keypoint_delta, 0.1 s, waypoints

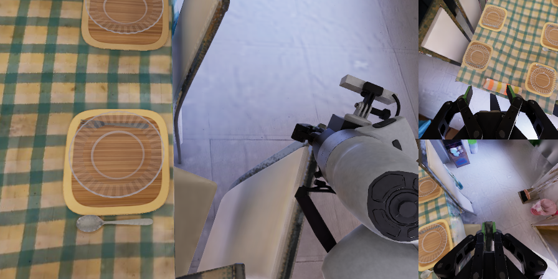R 298 578 282, 18 78 60, 96 0 -29, 18. L -533 467 -311, -18 88 44, 92 -1 40, 87. Camera 859, 13 91 40, 99 -15 0

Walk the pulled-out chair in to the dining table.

R460489496510498497477498509
